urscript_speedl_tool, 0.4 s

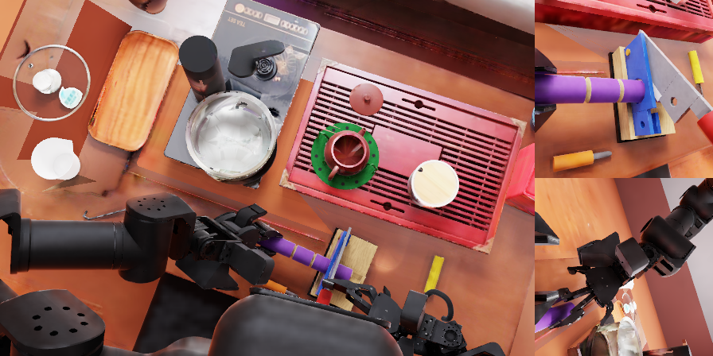R 96 1069 -39, -91 22 36, 41 29 87, 43. L 7 1194 63, 64 77 0, -38 31 -87, 29. Camera 1252, 0 99 16, 100 0 0

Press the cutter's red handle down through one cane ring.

speedl(in_tool([-0.103, -0.050, 0.040, 0.05, 0.00, -0.05]), a=5) # right
rq_move(153) # right
speedl(in_tool([-0.004, 0.001, -0.001, 0.00, 0.00, 0.00]), a=5) # left
rq_move(255) # left
